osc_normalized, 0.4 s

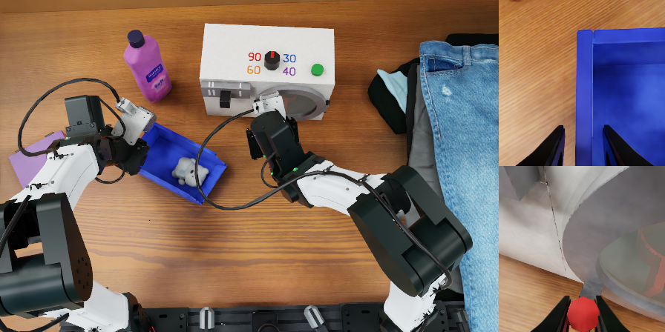R 418 -11 64, 79 18 -58, 24 -97 2, 16. L 369 258 41, 41 -26 -88, -52 -85 1, 25. Camera 28 28 894, 33 -1 -95, -2 -100 0

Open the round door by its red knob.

[-0.307, -0.141, -0.002, 0.004, 0.009, 0.120, 1.00, 0.000, 0.000, 0.000, 0.000, 0.000, 0.000, 0.43]
